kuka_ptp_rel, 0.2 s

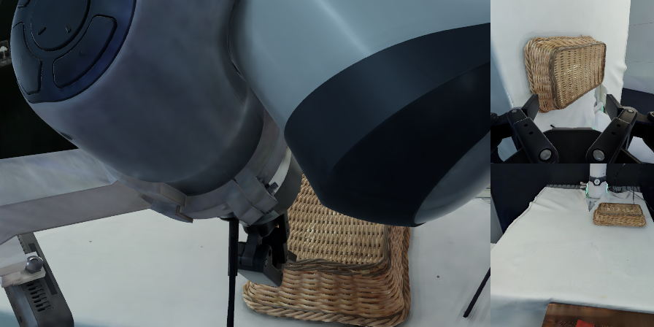R joints 107 51 -62 -104 10 91 41, 341 310 151, -6 -76 -65, -7 -64 76, 89. Camera 236 749 388, 30 -88 -37, -95 -28 -10

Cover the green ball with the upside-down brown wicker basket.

PTP_REL {A1 0.41, A2 0.14, A3 -0.27, A4 -0.26, A5 0.18, A6 0.15, A7 -0.16}
